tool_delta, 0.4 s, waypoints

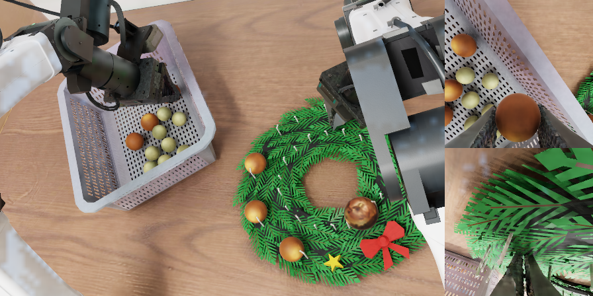R -81 669 440, -52 85 4, 45 32 -83, 0. L -351 575 509, 23 94 26, 94 -14 -31, 33. Camera 699, -33 79 52, 92 39 0

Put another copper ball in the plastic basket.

R506511510495503502500 L467474566511493476494
